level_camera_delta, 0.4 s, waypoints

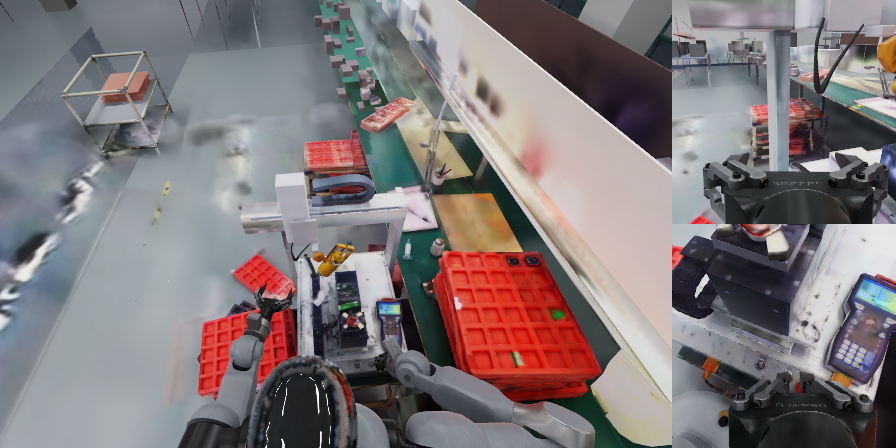R 128 1207 374, -22 89 40, 88 1 47, 14. L -244 1091 610, 19 26 95, 98 0 -20, 102. Camera 1282, -2 76 64, 100 2 0

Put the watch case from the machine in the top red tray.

R473384551509448505523
